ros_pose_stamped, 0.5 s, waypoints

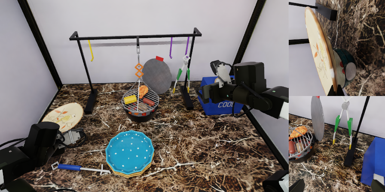R 342 -246 253, 82 33 -46, 37 -93 0, 92. L 242 363 114, 84 17 -52, -48 -19 -85, 3. Camera -173 13 659, 76 -1 -65, -2 -100 -2
right_pose: {position: {x: 0.3421, y: -0.2463, z: 0.2532}, orientation: {x: -0.839, y: -0.161, z: -0.511, w: 0.101}}
right_gripper: {position: 0.0924}
left_pose: {position: {x: 0.2419, y: 0.3632, z: 0.1144}, orientation: {x: -0.699, y: 0.519, z: -0.328, w: 0.368}}
left_gripper: {position: 0.0034}

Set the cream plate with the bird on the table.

right_pose: {position: {x: 0.3422, y: -0.2463, z: 0.2535}, orientation: {x: -0.838, y: -0.161, z: -0.511, w: 0.101}}
left_pose: {position: {x: 0.2654, y: 0.3323, z: 0.1258}, orientation: {x: -0.559, y: 0.639, z: -0.398, w: 0.348}}
left_gripper: {position: 0.0000}
